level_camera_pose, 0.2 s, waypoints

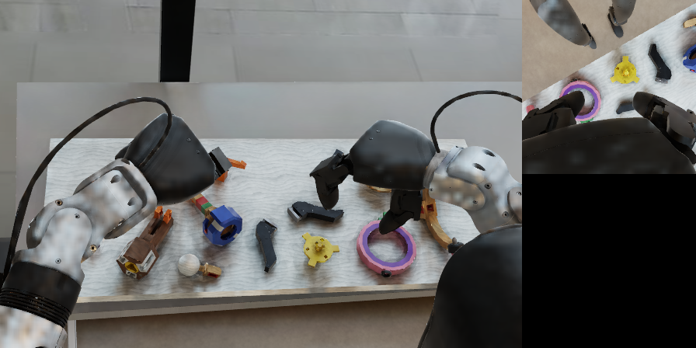R 202 634 457, -9 98 -20, -93 -1 38, 55, tips -24 67 126, -23 130 118, -53 60 56. L -26 616 451, -19 90 39, 85 -5 52, 94, tips 10 28 127, 11 139 131, 42 40 58. Camera 780, 11 78 62, 99 -14 0
R550659364491598480407499538055t500500500i500500500m500500500 L493654363481590539585495552094t500500500i500500500m500500500

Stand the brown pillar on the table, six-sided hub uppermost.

R546662363489597477407498537051t500499500i500501500
